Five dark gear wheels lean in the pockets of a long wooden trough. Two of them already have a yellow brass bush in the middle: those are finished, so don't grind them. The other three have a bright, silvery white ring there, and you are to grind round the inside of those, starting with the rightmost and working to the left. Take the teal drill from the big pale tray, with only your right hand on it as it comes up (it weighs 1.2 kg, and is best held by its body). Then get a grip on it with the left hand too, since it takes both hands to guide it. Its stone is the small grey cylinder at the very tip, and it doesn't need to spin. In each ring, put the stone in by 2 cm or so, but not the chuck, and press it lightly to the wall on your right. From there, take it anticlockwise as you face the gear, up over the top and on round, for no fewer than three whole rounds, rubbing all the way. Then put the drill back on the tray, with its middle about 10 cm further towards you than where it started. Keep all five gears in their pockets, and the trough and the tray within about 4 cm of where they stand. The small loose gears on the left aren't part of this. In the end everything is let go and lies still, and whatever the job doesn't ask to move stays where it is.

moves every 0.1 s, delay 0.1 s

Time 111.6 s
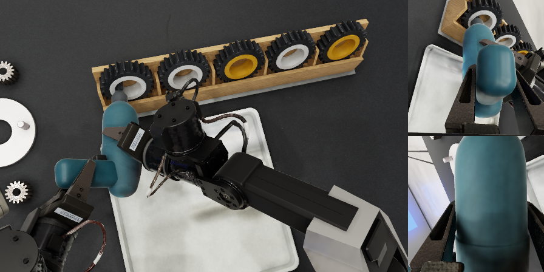C578 R480652272429563532556578471066 L471633258520549585559425529030

R519492503 L518492505
R515491502 L516492505
R506494500 L507495502
R499500498
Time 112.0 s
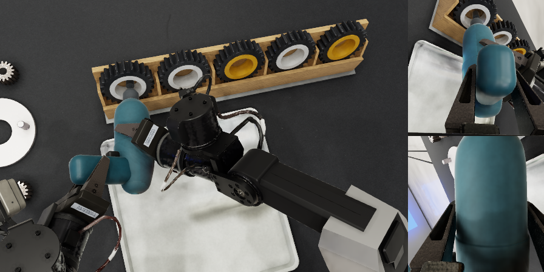C578 R485650273429563531556577470066 L476631260520550584559425530030

R498501497 L498501498
R498501497 L498501498
R498501497 L498501498
R498500498 L498500499
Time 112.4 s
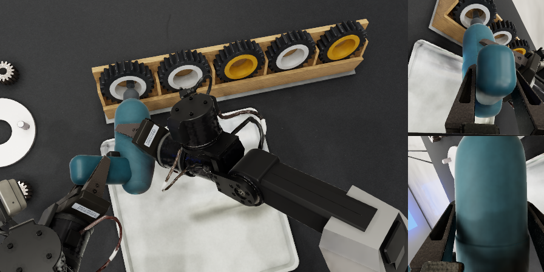C578 R485650273429563530556577470066 L476631260520550584559425530030

R498500498 L498500499
R499500499
hold
hold
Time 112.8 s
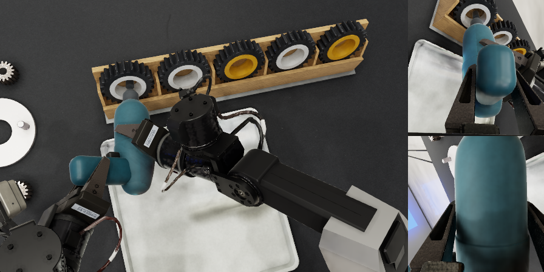C578 R485650273429563530556577470066 L476631259519550584559425531030

R500497491 L500497492
R501493483 L501493483
R504490477 L503490478
R505488477 L504488478
R505490482 L503491483
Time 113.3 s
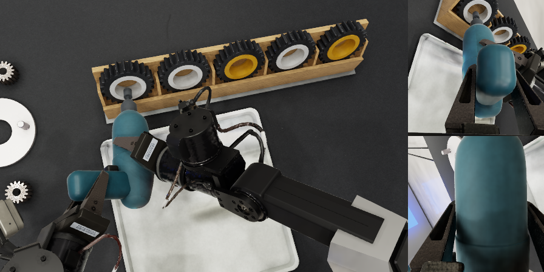C578 R485648265428563530556577470066 L476628252518550584560426531030

R504493488 L503494488
R502496494 L502497494500501499532
R502498497 L501498498500501499532
R501498499 L500500500500500501527
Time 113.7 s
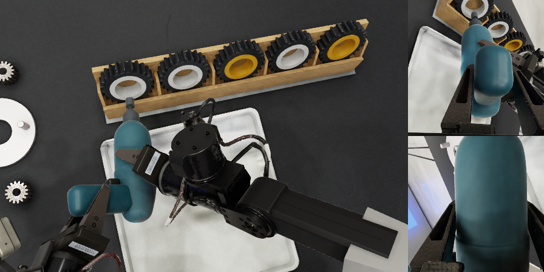C578 R487648262430565529558576469066 L477625250519549585557424531054

R498493501 L502506498499501503508
R497488503502500503490 L503507497499502503500
R497488503502500503490 L503507498499502504500
R497489503502500503490 L502506498499502503500
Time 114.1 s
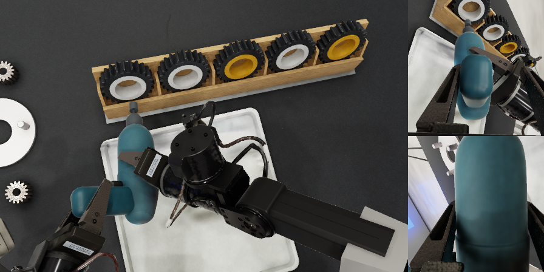C578 R487648262430566529558575469066 L477624250519549585556424531061

R498491501 L501505499
R499493501 L497497490
R499495501 L494490480
R500497501 L490485472
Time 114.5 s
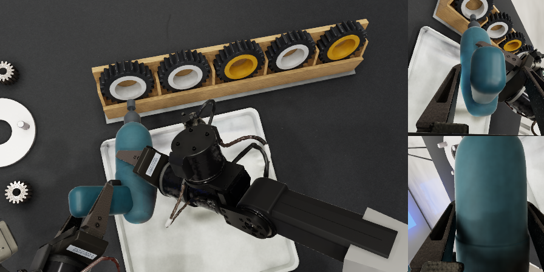C578 R486647262429564529557576469066 L476625247518550585559425531061

L486483470501502499500
L485483471501503499500
R501501492500499500490 L480488475502510499500
R503502485501498499490 L475491480503517500500
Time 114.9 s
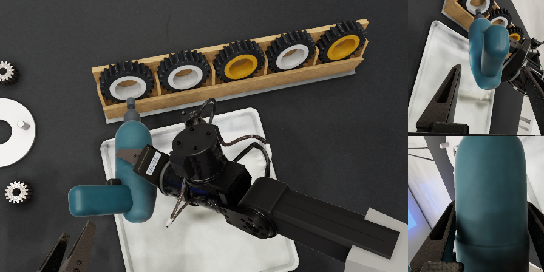C578 R486646262429563530556577470066 L471619234523549584563426525061

R508506474504494497490 L469500490503516497500
R513509467506491496490 L470505499503515497500
R511508476504494497490 L476505503502506497500
R513508479505492497490 L479505505501502498500
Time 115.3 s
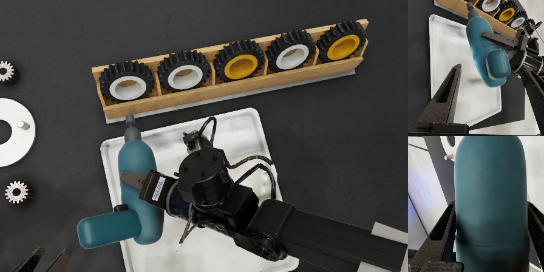C578 R489648252428564527561577480066 L464619231541545579566425509061

R515509480509488496490 L484508505501504499500
R519512476509486495490 L483509507
R520515477508486494490 L483508507500499500500
R520516482509486494490 L487507506
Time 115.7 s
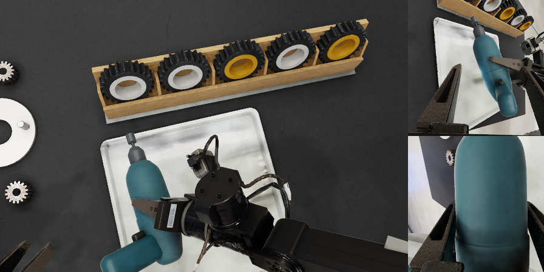C578 R495651243426564521566575505066 L459622233546544577564424505061

R519515486509486494490 L488506506
R519514488508486494490 L490507505
R519515488508486494490 L491506504
R519516489508486493490 L492506504
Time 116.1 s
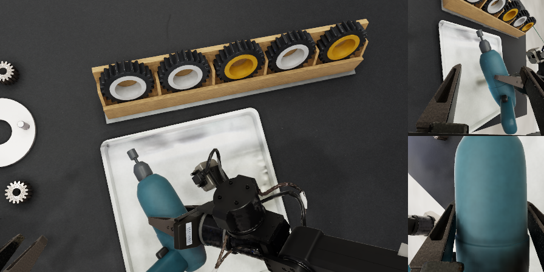C578 R502654239426565515566568531066 L456625234546544577565424505061

R519517490507486492490 L493505504
R518516491507486493490 L493505503
R518517492507486493490 L493504503
R518517493507486492490 L494503502
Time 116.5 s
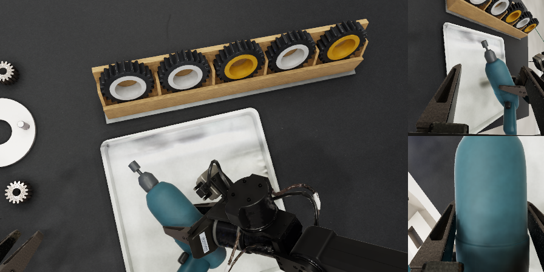C578 R507657237427568511561557555066 L454626235546544577565424505061

R518517494506485492490 L495503502
R517516495506485492490 L497502501
R516516497506486492490 L497502501
R515514499506486493490 L498501500
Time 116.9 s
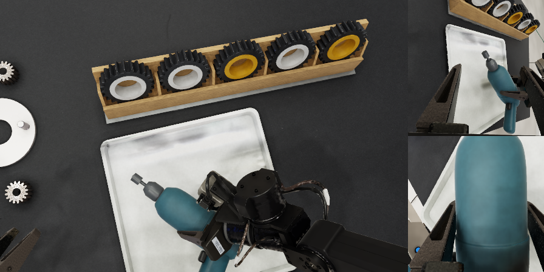C578 R513660237431572506551543575066 L453627236545544577565424505061

R515515498506486492490
R514516499506486492490
R514516499505485491490
R513518500505485491490
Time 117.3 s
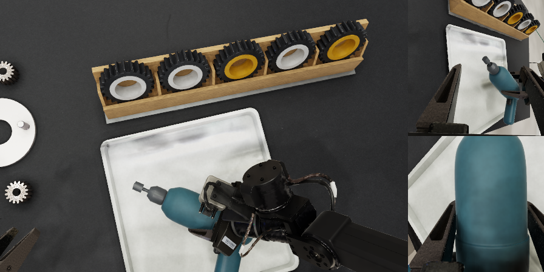C578 R516661239434575504538528588066 L453627236545544577565424505061

R511518499504487492490
R509517496500492493490
R508518494498494494490
R507520495498494494490
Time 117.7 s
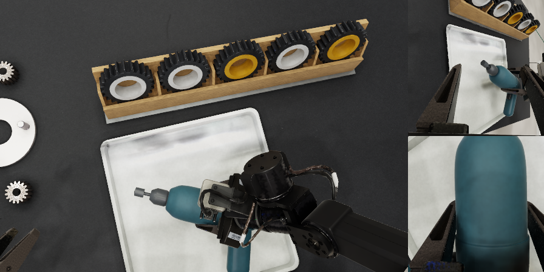C578 R518662242437577503524516596066 L453627236545544577565424505061

R508521496498494493490
R507521495498494493490
R508520495499494493490
R508518493497496494490
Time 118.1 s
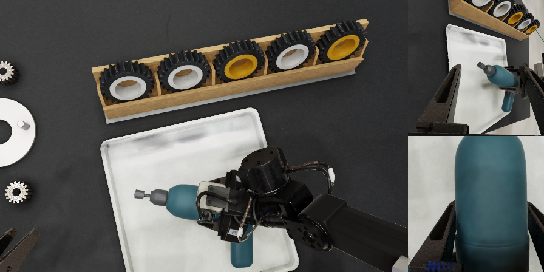C578 R519665243439579502517510598066 L453627236545544577565424505061

R507516492495499495490
R507514491495499496490
R507513491495499496490
R507513491495499496490
R506513491494499496490
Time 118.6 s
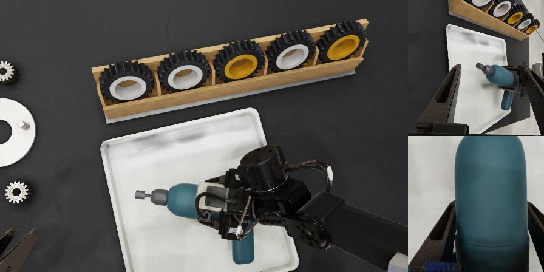C578 R519666243440580502516509598066 L453627236545544577565424505061

R505511492495499497490
R503507494497500498490
R501503498
hold
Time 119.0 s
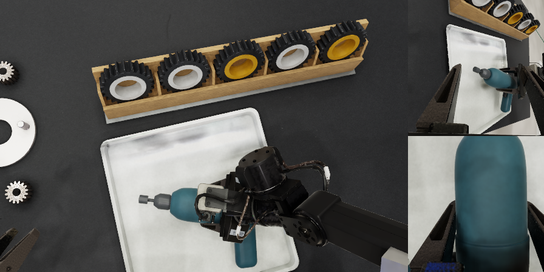C578 R520669241442581499515513598066 L453627236545544577565424505061

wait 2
R501505500500501500490
R502509501499502500490
R502508500
R502508499498502500490
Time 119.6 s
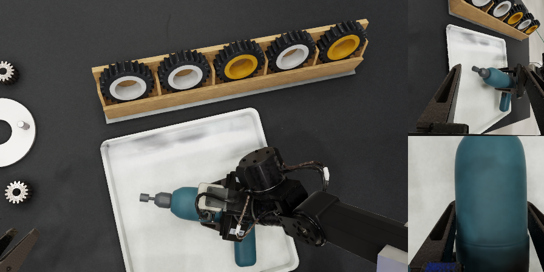C578 R521671242442582499517513598066 L453627236545544577565424505061

R500507499
R501508500
R501509499
R501508499
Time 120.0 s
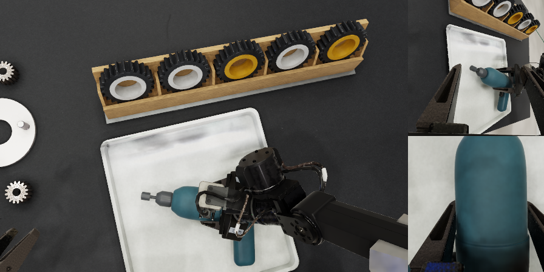C578 R521673242442581500518513597066 L453627236545544577565424505061

R500507499
R500505499
R500503498500500501521
R501502498499500501521
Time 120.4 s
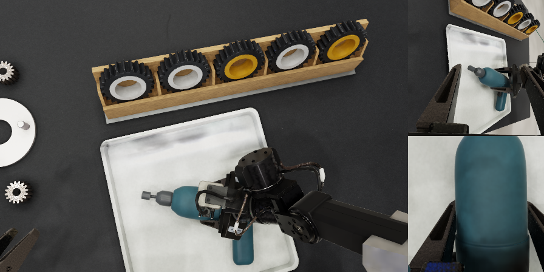C578 R521674242441581500518513597067 L453627236545544577565424505061

R503504498499500499517
R507512493497500495500
R507514492496500495500
R506511493497500496500
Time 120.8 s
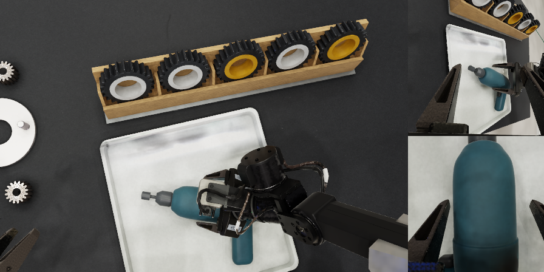C578 R520672244439579502518512598086 L453627236545544577565424505061

R504509495498500497500
R502505497
R501503499
hold
